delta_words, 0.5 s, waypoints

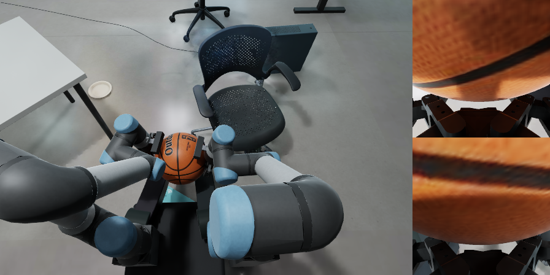R 7 967 437, -20 98 5, 18 -1 98, 85. L -221 965 482, 22 97 4, -18 9 -98, 85. Camera 1622, 0 86 51, 100 0 0

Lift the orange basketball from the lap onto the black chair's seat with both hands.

R right 51 up 62 away 48 tipaway 1 tipleft 1 L right 57 up 61 away 44 tipaway 0
